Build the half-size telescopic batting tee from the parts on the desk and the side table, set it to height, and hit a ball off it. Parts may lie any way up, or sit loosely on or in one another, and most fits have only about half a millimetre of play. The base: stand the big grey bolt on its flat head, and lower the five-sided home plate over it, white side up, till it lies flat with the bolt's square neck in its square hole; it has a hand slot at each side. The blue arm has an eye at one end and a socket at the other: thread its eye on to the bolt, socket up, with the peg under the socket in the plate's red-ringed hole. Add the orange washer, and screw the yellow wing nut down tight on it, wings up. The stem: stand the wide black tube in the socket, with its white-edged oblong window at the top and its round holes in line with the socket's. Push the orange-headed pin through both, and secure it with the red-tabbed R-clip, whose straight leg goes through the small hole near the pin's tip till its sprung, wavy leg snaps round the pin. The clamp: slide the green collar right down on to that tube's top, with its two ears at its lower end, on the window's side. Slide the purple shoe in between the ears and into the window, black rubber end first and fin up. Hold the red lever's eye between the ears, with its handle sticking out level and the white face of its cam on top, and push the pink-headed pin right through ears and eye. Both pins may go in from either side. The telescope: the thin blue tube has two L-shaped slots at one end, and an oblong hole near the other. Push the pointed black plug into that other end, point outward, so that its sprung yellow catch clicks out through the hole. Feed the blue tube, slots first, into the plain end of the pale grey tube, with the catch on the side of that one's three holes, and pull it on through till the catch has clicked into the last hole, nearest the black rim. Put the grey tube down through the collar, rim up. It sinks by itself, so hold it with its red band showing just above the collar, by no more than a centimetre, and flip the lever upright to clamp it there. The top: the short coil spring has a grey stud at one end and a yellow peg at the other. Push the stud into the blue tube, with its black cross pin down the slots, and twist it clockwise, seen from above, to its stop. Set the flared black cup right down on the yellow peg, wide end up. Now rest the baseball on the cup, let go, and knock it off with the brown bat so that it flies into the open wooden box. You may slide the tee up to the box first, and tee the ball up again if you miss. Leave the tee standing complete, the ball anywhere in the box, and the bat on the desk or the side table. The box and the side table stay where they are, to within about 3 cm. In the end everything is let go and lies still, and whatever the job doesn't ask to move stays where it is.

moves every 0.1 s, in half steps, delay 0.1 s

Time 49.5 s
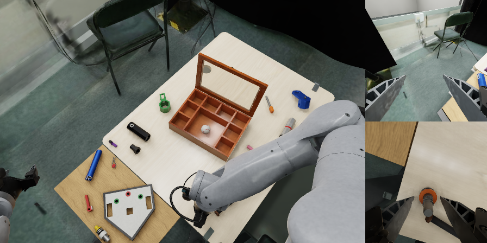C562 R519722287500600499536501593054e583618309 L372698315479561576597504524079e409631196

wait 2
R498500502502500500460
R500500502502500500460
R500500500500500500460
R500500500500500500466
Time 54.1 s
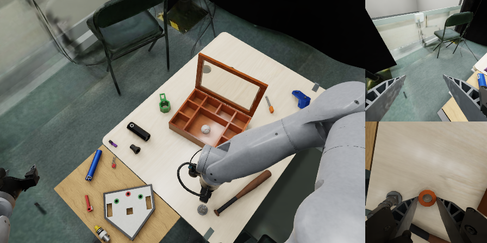C562 R523723305500600500537500593035e584608313 L372698315479561576597504524079e409631196

R500504498
hold
hold
R500502498500500502514
R500502498500500502514
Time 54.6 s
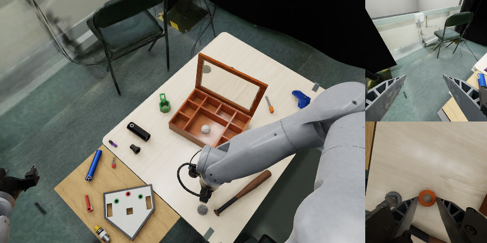C562 R523723305499600500536500593035e584608313 L372698315479561576597504524079e409631196

R502502498500500500512
hold
hold
hold
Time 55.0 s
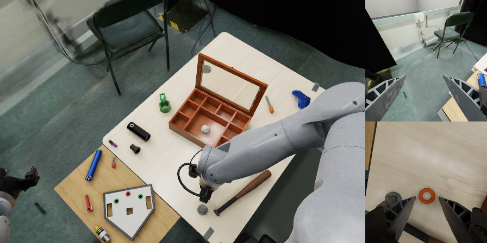C562 R523723305499600500536500593047e584608313 L372698315479561576597504524079e409631196

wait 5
R500486500
R500472500
R498446500
R496428499502498500500
R488416478502486502500
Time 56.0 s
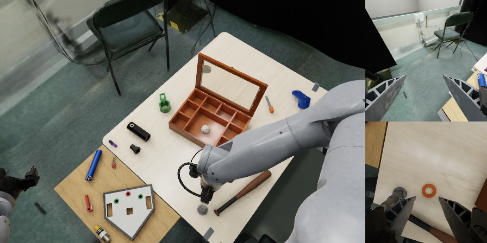C562 R524717303500600500536500593047e586606312 L372698315479561576597504524079e409631196

R483414455502476502500
R480440448502474502500e492474511
R483470459502480500500e477482518
R487484471502484500500
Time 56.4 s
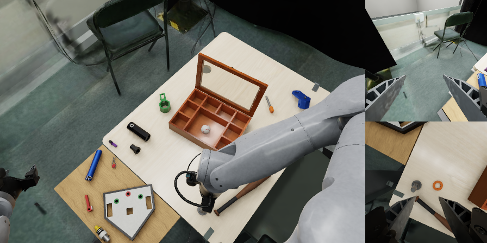C562 R522704294500600501522499598047e588601312 L372698315479561576597504524079e409631196

R486488475500486500500
R493492483500490500500
R492498486500492500500e475486516
R496504489500492500500e471484517
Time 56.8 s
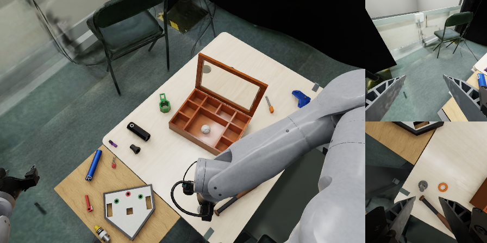C562 R520702290500600501514499599047e585600314 L372698315479561576597504524079e409631196

R493504493502492500500
R493506491502494500500
R494508489500494500500
R498508489e474490512
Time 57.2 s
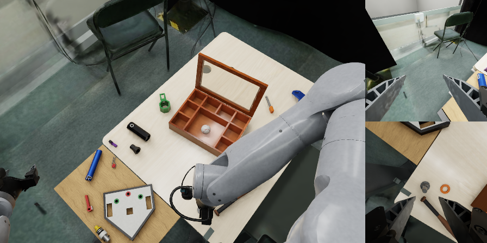C562 R519703288500600502510499600047e580599317 L372698315479561576597504524079e409631196

R499504494e480486511
R497498504
R497498504
hold
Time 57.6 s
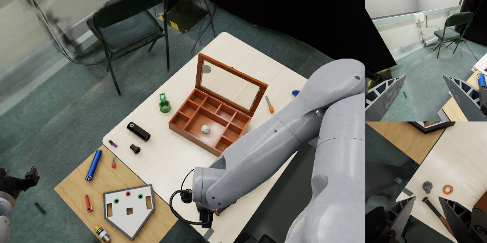C562 R519704286500600501508499600047e577598318 L372698315479561576597504524079e409631196

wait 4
R500516502500500500490
R500534502498500500490
R502546498498500500494
R503546496
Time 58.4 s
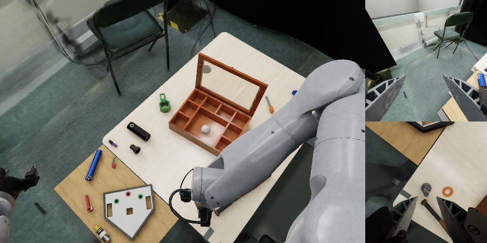C562 R518708287499600501508499600039e576600319 L372698315479561576597504524079e409631196

R505540495e473514505
R503528494e477506506
R502520498
R500518500
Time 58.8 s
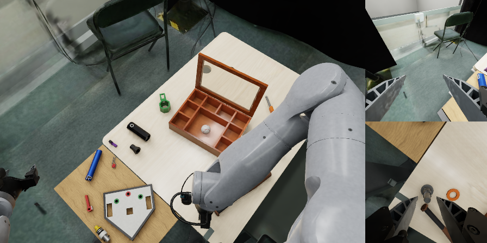C562 R518715287499600501509499600038e572602319 L372698315479561576597504524079e409631196

R503520496
R503518496498500498500
R503514496
R501514496
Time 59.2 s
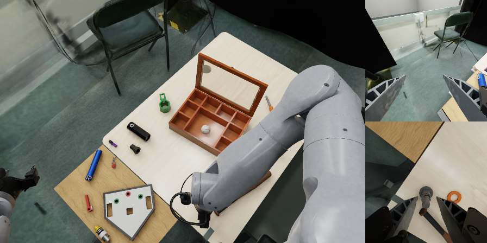C562 R518718287500600501509499600038e570604320 L372698315479561576597504524079e409631196

R501516496
R500512498
R502506498
R501504496
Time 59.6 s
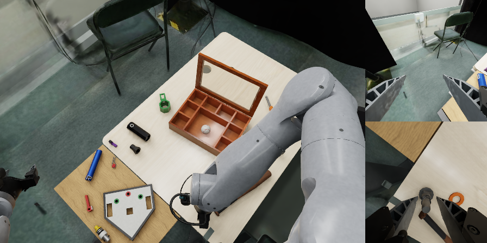C562 R518720287500600501509499600038e569605320 L372698315479561576597504524079e409631196

R503502496
hold
R502502498498500500462
R502502498500500500462
R502500500500500500476
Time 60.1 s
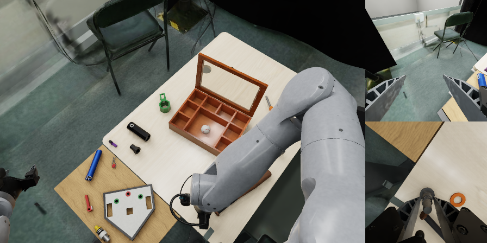C562 R518720287500600500508500600021e569605320 L372698315479561576597504524079e409631196

R502500500500500500483
R502500498500500500482
R502502498500500500482
hold
hold
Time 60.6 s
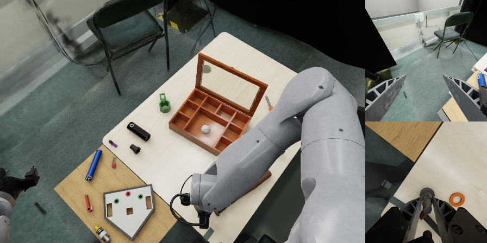C562 R518720287500600500508500600018e569605320 L372698315479561576597504524079e409631196

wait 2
R500492498
R500482498
R500464498
R499450504
R497450504
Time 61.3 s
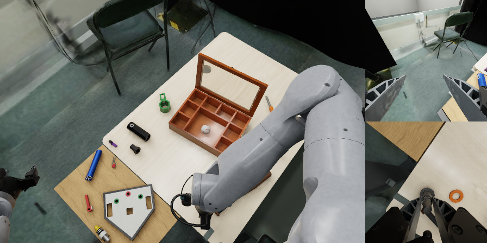C562 R519716286500600500508500600018e571603320 L372698315479561576597504524079e409631196

R497458506
R497476504
R497490504
R500496502
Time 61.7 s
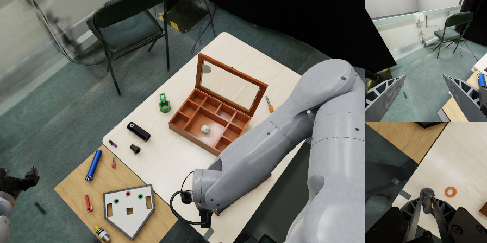C562 R519710286500600500509500600018e574599319 L372698315479561576597504524079e409631196

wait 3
R491498505500508500490
R484500509500514500490
R471502515500522500490
R463504516500530500490
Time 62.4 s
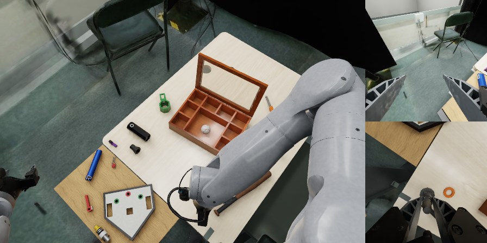C562 R517709288500600500516500599018e573600320 L372698315479561576597504524079e409631196

R456504521502534500490
R456504521502536500490
R454504521500536502490
R454504521500536502490
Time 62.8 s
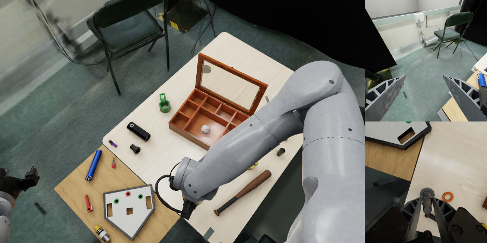C562 R508709292500600500541500591018e568602321 L372698315479561576597504524079e409631196

R456504523502536500490
R456504521502534500490
R454504519500534500490
R454506519500536502490
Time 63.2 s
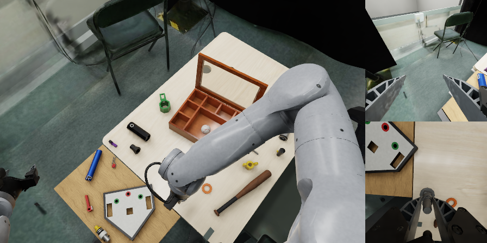C562 R500710297500600501564499577018e563605321 L372698315479561576597504524079e409631196

R454504521502536502490
R458504519500536500490
R456504519500536500490
R456506521500536500490
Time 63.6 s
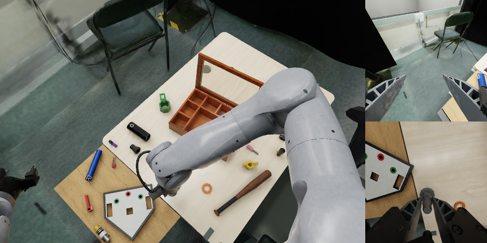C562 R491710301500600501582499557018e558608321 L372698315479561576597504524079e409631196

R463516514500528500490
R474524510502518500490e481530491
R486522502500510500490e491526490
R494522497
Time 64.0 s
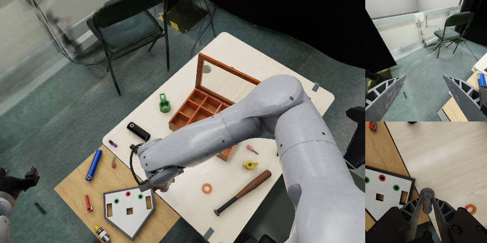C562 R485713304500600502591499542018e553612320 L372698315479561576597504524079e409631196

R498520498
R501520496
R501518496
R500516498
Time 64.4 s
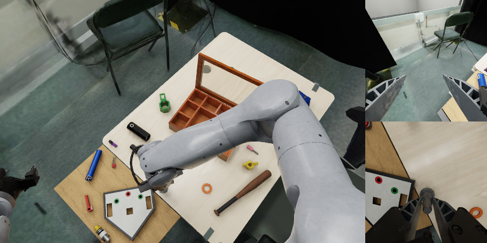C562 R485717304500600502591500541018e552615319 L372698315479561576597504524079e409631196

R500516498
R500516498
R501510496
R501506496
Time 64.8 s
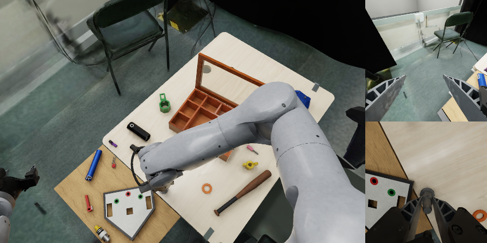C562 R485719305500600502591499541018e552616318 L372698315479561576597504524079e409631196

R500502498
R500502498
R500502498500500500514
R500502498500500500514
R500502498500500500512
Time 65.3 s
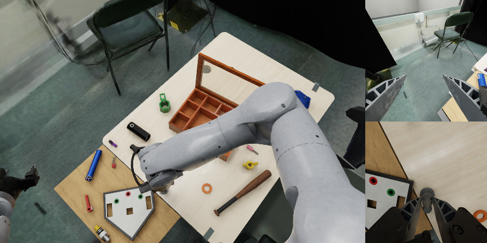C562 R485719304500600502591499541024e551616318 L372698315479561576597504524079e409631196

hold
hold
hold
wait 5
R500484500 L507500497501506504460
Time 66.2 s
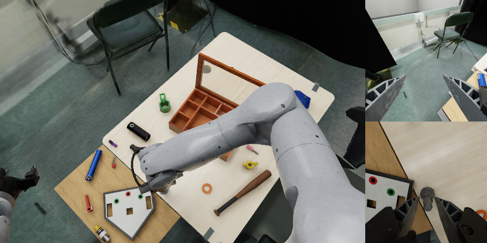C562 R485720304500600502591499541031e552616318 L372698315479561576597504524079e409631196

R500470500 L511502496503512507460
R497448504500494500491 L520508489504522511460
R495434505500488500491 L525510484506530515474
R491446503500476500494 L528512480505532517486
